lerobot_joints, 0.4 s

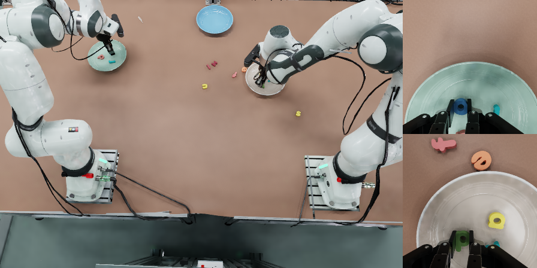R joints 12 24 20 -132 -20 154 -7, 431 -237 20, -1 0 -100, 82 -58 -1, 23. L joints 10 35 -9 -112 11 146 56, 611 526 21, 0 0 -100, -91 -42 0, 24. Camera -295 28 1174, 37 2 -93, 2 -100 -1
{"right_j1.pos": 11.6, "right_j2.pos": 24.2, "right_j3.pos": 20.2, "right_j4.pos": -131.6, "right_j5.pos": -19.9, "right_j6.pos": 154.0, "right_j7.pos": -6.8, "right_grip.pos": 26, "left_j1.pos": 9.6, "left_j2.pos": 34.9, "left_j3.pos": -9.0, "left_j4.pos": -112.5, "left_j5.pos": 11.5, "left_j6.pos": 146.1, "left_j7.pos": 56.5, "left_grip.pos": 26}

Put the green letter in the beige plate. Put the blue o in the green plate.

{"right_j1.pos": 11.6, "right_j2.pos": 23.3, "right_j3.pos": 20.3, "right_j4.pos": -131.8, "right_j5.pos": -19.9, "right_j6.pos": 153.3, "right_j7.pos": -6.6, "right_grip.pos": 41, "left_j1.pos": 9.8, "left_j2.pos": 33.8, "left_j3.pos": -9.1, "left_j4.pos": -113.3, "left_j5.pos": 11.3, "left_j6.pos": 146.0, "left_j7.pos": 56.6, "left_grip.pos": 42}
